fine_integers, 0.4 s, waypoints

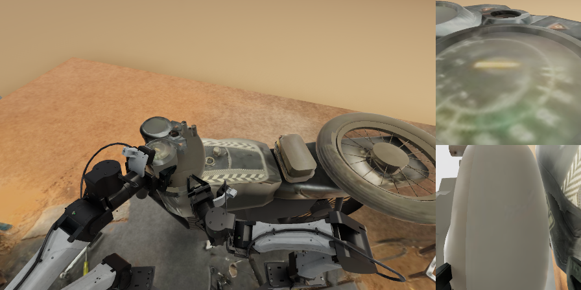R 212 53 1046, 90 44 -1, 0 -2 -100, 80. L 261 149 1101, 81 -52 -26, -54 -84 1, 94. Camera -118 -8 1615, 66 -3 -75, -3 -100 2
21205,5294,104644,-14083,8546,-8769,8007,26071,14941,110083,21594,-6224,16580,9399

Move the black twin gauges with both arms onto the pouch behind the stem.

21471,4872,103388,-14104,8815,-8919,6198,26486,14524,108429,21876,-6310,16302,7554
